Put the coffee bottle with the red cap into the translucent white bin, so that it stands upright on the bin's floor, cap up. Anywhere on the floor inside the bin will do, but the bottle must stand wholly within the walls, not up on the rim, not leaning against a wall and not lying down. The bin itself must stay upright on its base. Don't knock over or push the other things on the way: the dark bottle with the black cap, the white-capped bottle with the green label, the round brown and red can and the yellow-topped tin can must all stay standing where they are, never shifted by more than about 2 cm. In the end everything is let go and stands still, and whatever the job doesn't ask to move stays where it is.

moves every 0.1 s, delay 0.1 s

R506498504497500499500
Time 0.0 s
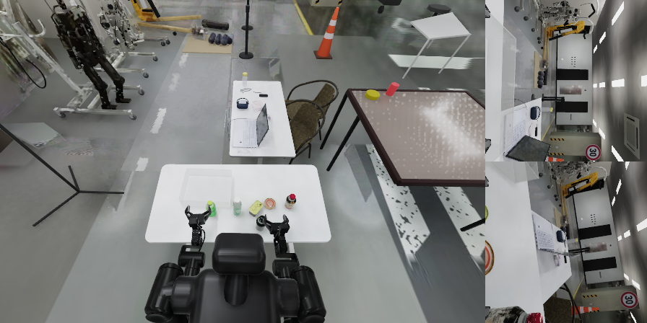C551 R552785387493508599599514506107e559759248 L439774397495492600600498505107e441762257

R512497507495500499500
R522492513492501498500e534498509
R526491516488501497500e544497515
R526486518486499494500
R527485519485500494500
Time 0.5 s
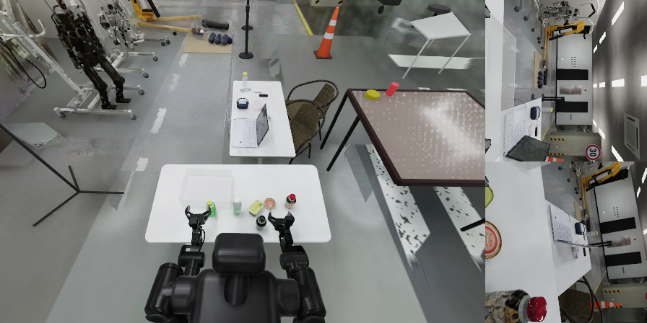C551 R560786391494526596599512503107e570758253 L439774397495492600600498505107e441762257

R528483519486500495500e532496535
R528483520485500495500e530495542
R530484520485500494500
R527482521488501495500
R518486516493501497500
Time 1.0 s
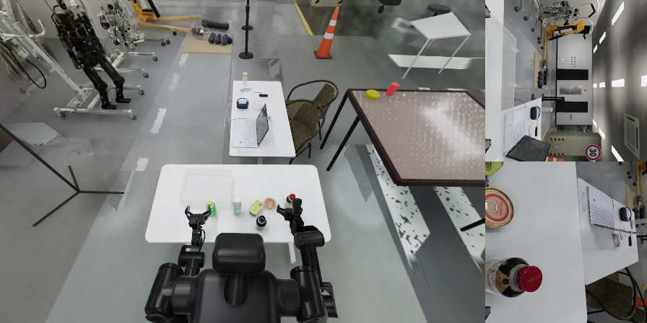C551 R574782399497555584600505500107e582757270 L439774397495492600600498505107e441762257

R514489513494501498500
R514494510493501498500
R515491511495500498500
R512493509496500499500
R509495506497501499500
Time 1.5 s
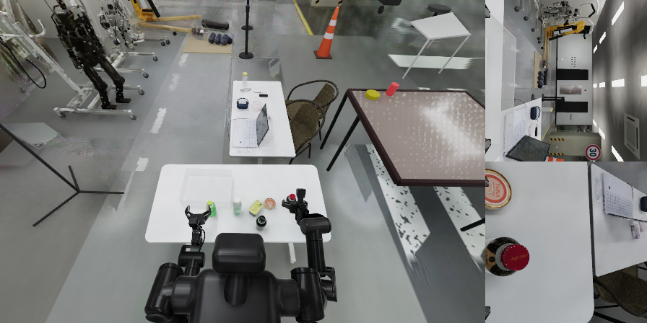C551 R581779404500565576600502499107e586754284 L439774397495492600600498505107e441762257

R506496505498500499500
R506497505498500500500e510492509
R507498504497500500500e512491509
R510498504498501498500
R507498504498500498500
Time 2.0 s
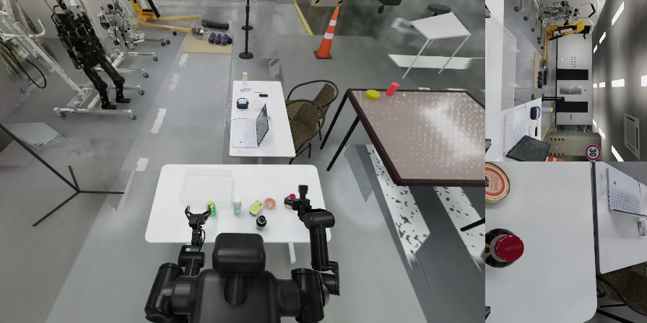C551 R584778406501568573600501498107e589751290 L439774397495492600600498505107e441762257

R502499502
R501498501
hold
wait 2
R499505504500500500490
R499510508500500500490
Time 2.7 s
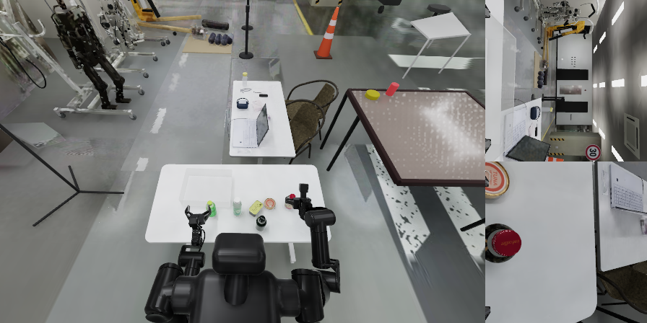C551 R585777407502569572600500498106e590750292 L439774397495492600600498505107e441762257

R498515512500500501478
R498517514500500500483
R499517514500500500476
R499516513500500500484
R500513511500500500482
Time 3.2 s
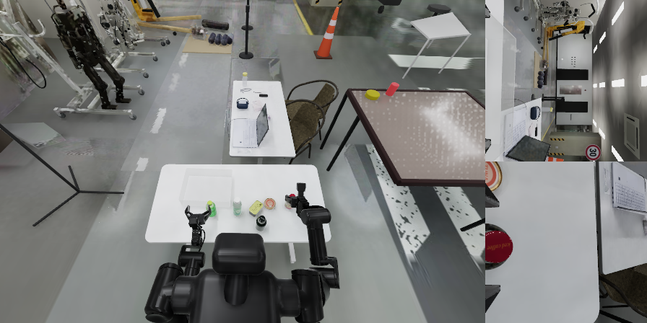C551 R585785413501569572600500498075e589749294 L439774397495492600600498505107e441762257

R499512510500500500489
R500506506500500500460
R499502502500500500460
R499499501500500500460
R499500500500500500463
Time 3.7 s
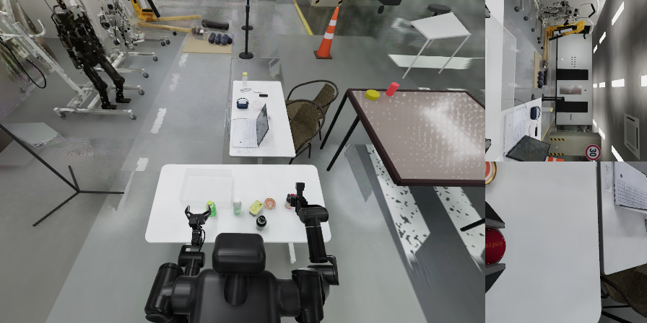C551 R585789416501570572600500498038e589749296 L439774397495492600600498505107e441762257

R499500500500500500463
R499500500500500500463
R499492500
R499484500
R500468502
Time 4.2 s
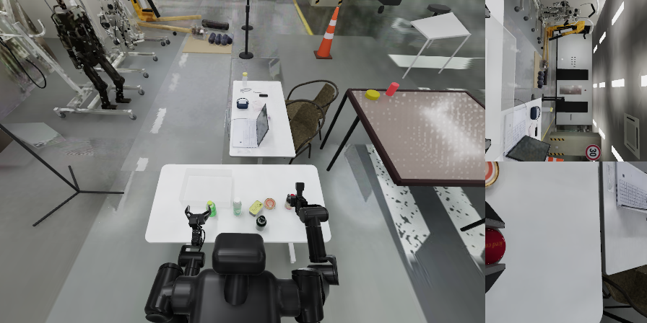C551 R585788415501571571600500498038e589748297 L439774397495492600600498505107e441762257

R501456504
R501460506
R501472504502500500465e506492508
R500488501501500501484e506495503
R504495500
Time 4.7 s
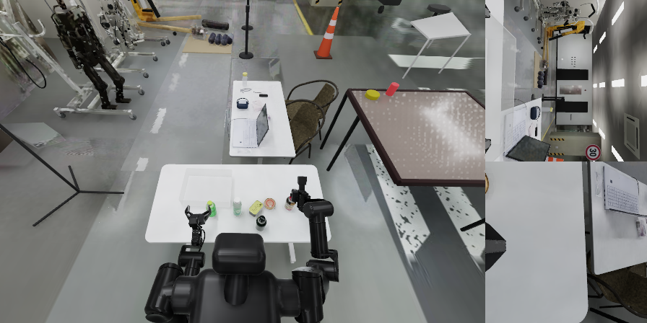C551 R584773416501570572600501498000e589746301 L439774397495492600600498505107e441762257

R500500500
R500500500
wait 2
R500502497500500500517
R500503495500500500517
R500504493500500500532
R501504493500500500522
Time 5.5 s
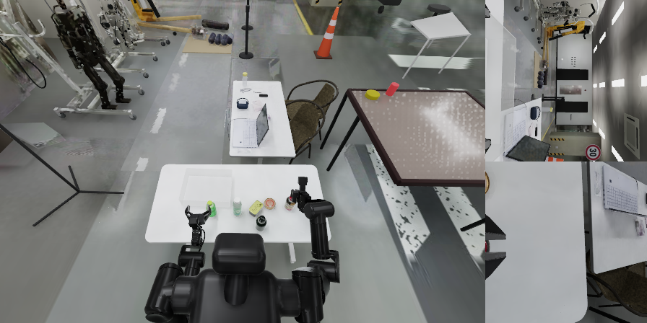C551 R584773415501569572600501498018e590746300 L439774397495492600600498505107e441762257

R501505493500500500531e508499491
R501504493500500500521e509498491
R503505492499500499530
R502505492500500499521
R502503495500500499513
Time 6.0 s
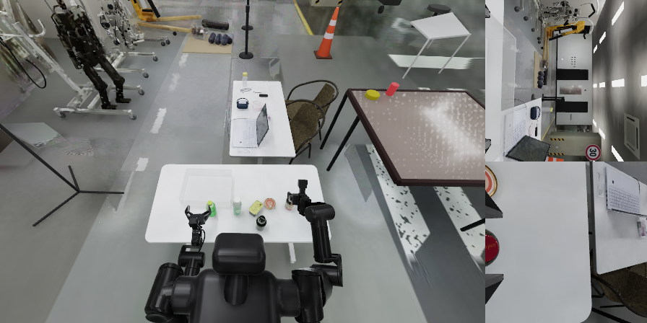C551 R584775412500569572600501498064e592747296 L439774397495492600600498505107e441762257

R502503495499500499521
R501503494500501500519
R501502495500501500512e508497494
R500504495500500500520e510496494
R505504494500500499517
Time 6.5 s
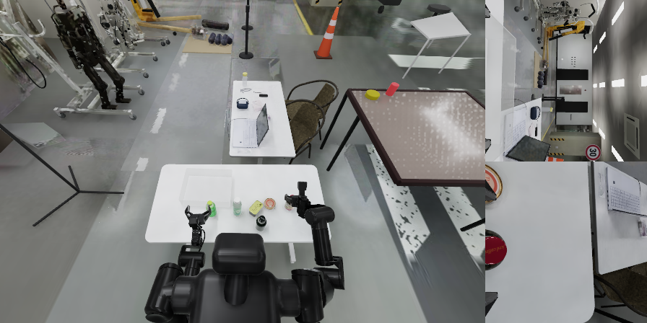C551 R584776409501569572600501498092e593747293 L439774397495492600600498505107e441762257

R502504495499500499512
R500501498
hold
hold
hold
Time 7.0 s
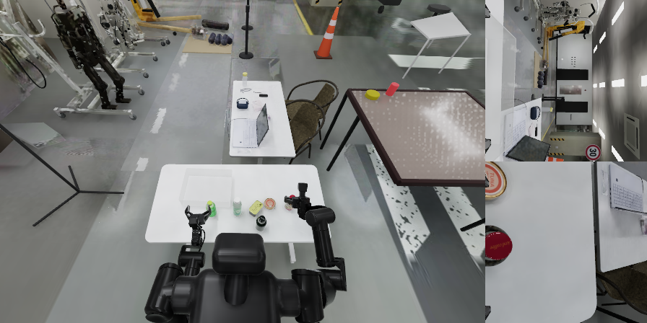C551 R584778408502570572600500498107e595747292 L439774397495492600600498505107e441762257

R500505503500500500490
R500510506500500500490
R501516508500500500478
R501518509500500500483
R501519509500500500476
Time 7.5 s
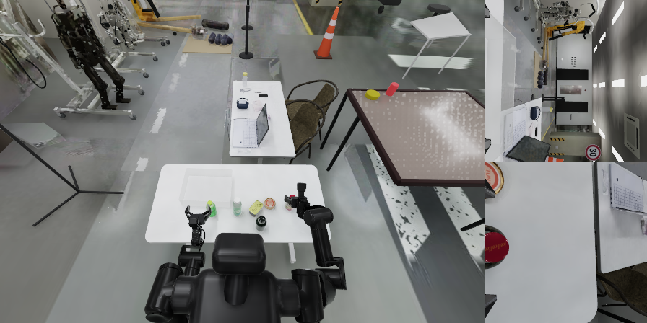C551 R584782411501569572600500498088e594747293 L439774397495492600600498505107e441762257

R501518509500500500484
R501516507499500500482
R500513506499500500489
R500507505500500500460
R500502502500500500460
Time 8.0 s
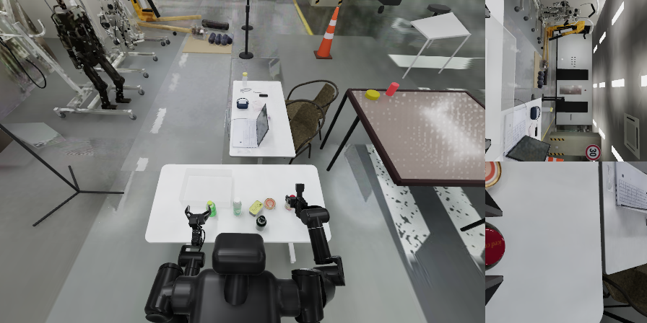C551 R584790414502570572600500498055e594746295 L439774397495492600600498505107e441762257

R500500501500500500460
R500500500500500500463
R500500500500500500463
R500500500500500500463
R500492500
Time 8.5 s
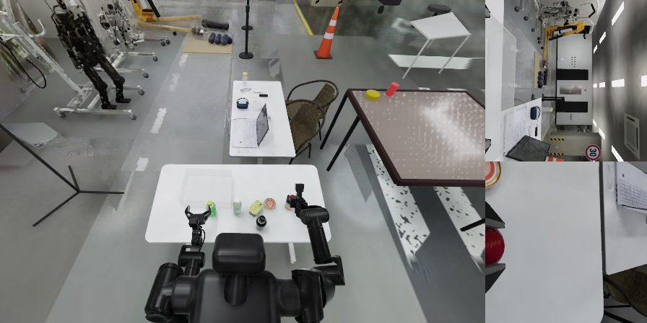C551 R584790415502570572600500498038e593746295 L439774397495492600600498505107e441762257

R500484500
R500468502
R501457504
R502461505
R501470505
